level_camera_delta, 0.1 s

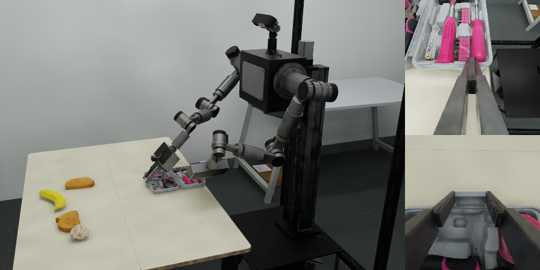R -253 836 1715, -66 71 -24, -34 0 94, 39. L -9 836 1696, -24 71 67, 94 0 34, 0. Camera 872, 0 34 94, 100 0 0

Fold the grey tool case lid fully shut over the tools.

R500500500500500500493 L500503501500500500500
